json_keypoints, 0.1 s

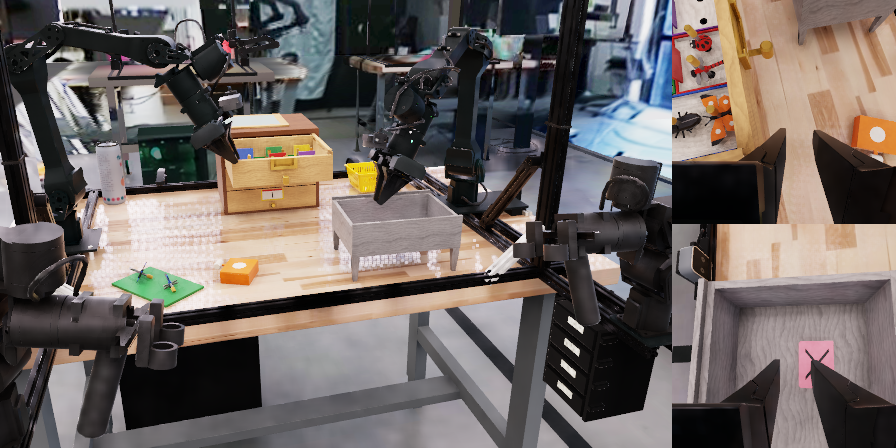R -218 -158 136, -11 47 -87, 99 -5 -14, 18. L -72 106 199, -11 -51 -86, -97 24 -1, 18. Camera -1255 228 503, 90 -26 -36, -27 -96 0
{"right": {"points": [-205.3, -215.3, 240.8, -236.8, -157.6, 138.6, -199.3, -159.3, 133.1]}, "left": {"points": [-58.5, 167.1, 301.4, -90.3, 110.9, 198.4, -53.2, 101.9, 199.0]}}

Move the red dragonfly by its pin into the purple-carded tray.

{"right": {"points": [-205.4, -215.2, 240.9, -237.0, -157.6, 138.6, -199.1, -159.3, 133.2]}, "left": {"points": [-48.7, 146.6, 308.6, -77.5, 87.7, 206.3, -40.5, 81.2, 206.6]}}
